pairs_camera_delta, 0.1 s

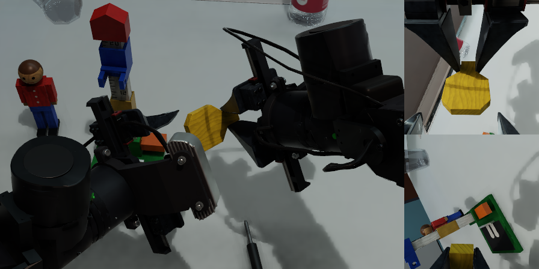R 34 -21 642, -55 -6 83, 33 90 28, 18. L -26 10 601, 60 -44 67, 33 90 30, 59. Camera 623, 0 -63 -77

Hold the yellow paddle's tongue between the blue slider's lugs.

R: position x=+1 y=-4 z=-2 rotation rx=+0.8 ry=+0.2 rz=+0.4 grip=-18 | L: position x=+0 y=-1 z=-1 rotation rx=+0.2 ry=+0.1 rz=-0.2 grip=+1
